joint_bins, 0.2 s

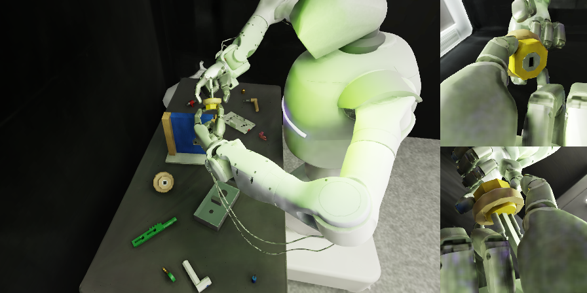R joints 114 -47 -33 112 -34 -20 10, 426 23 319, -10 88 -47, -99 -11 0, 72, tips -60 -48 202, -59 -133 201, -29 -73 101, -9 -76 96, 11 -84 87. L joints 72 -62 2 103 -11 13 12, 421 51 307, -23 -94 23, 80 -32 -51, 42, tips -48 71 197, -48 124 197, -23 80 98, -2 81 92, 15 86 84. Camera 364 727 826, 4 -70 -72, -100 -5 0

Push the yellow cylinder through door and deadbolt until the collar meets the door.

130 124 127 129 128 132 129 207 128 128 128 128 128 128 128 128 128 128 128 128 128 128 128 128 128 128 128 128 128 128 0 128 128 128 128 128 128 128 128 128 128 128 128 128 128 128
